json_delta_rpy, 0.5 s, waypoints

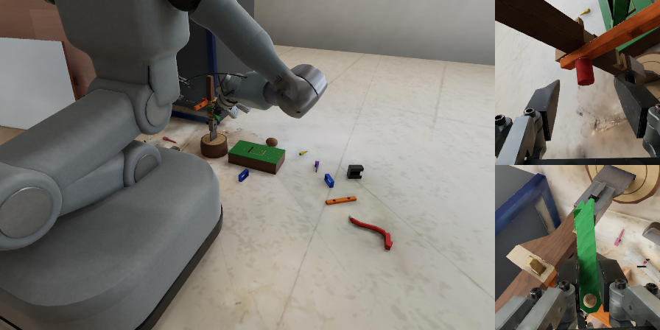R 365 -24 236, 48 64 -60, -82 7 -57, 15. L 396 78 281, 41 -76 -50, -70 9 -70, 49. Camera -670 -640 755, 76 33 -56, 40 -92 0

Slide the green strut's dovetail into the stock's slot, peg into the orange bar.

{"right": {"position": {"x": 1.5, "y": 11.6, "z": -4.0}, "rotation": {"roll": 0.0, "pitch": 0.3, "yaw": -0.2}, "grip": 0.00}, "left": {"position": {"x": -0.4, "y": 0.8, "z": 0.7}, "rotation": {"roll": 0.2, "pitch": 0.0, "yaw": -0.2}}}
